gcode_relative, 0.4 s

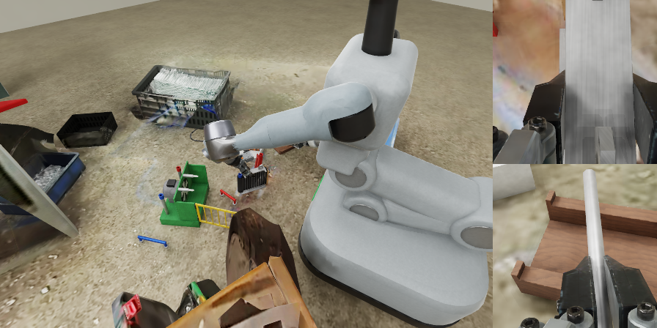R 309 -387 65, 80 -17 -57, -20 -98 0, 8. L 372 -29 108, -37 -44 -82, -77 64 0, 29. Camera -36 773 1090, 34 -62 -71, -88 -48 0

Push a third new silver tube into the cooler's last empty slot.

T1 G91 G1 X-4.9 Y21.8 Z2.2 A-0.1 B0.2 C6.1 S1.7
T2 G91 G1 X0.0 Y0.0 Z0.0 A0.0 B0.0 C0.0 S0.0
